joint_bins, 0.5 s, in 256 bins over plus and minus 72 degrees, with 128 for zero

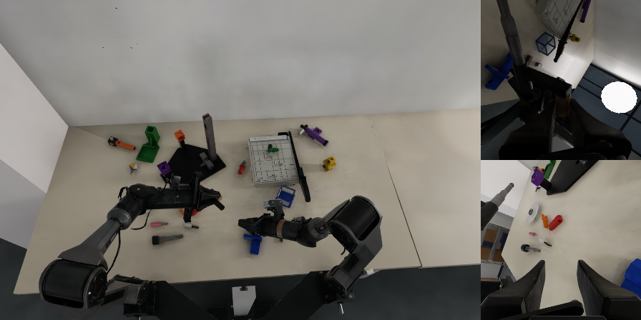R joints 39 98 -13 -28 -54 62, 199 -34 59, 38 79 -48, 29 -60 -75, 36. L joints -15 77 -39 -79 56 0, 231 59 207, 17 -88 -44, 50 -31 81, 15. Camera -130 5 992, 53 -3 -85, -6 -100 0

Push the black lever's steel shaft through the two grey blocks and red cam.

124 121 123 116 123 170 92 128 128 128 128 128 128 0
